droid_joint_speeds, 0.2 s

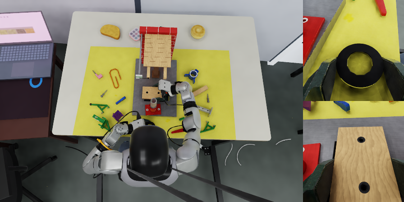R joints -59 -25 25 55 11 -5 74, 346 -26 35, 3 87 -50, 100 -4 -1, 66. L joints -3 38 -28 -32 -8 26 -43, 171 -1 10, 18 -86 -48, -98 -20 0, 54. Camera -5 0 1024, 30 -1 -96, 0 -100 1

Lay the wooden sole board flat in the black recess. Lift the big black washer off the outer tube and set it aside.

[0.11, -0.08, -0.01, -0.10, 0.02, -0.03, 0.02, 0.68, 0.01, -0.02, -0.04, 0.14, 0.04, -0.13, 0.01, 0.84]
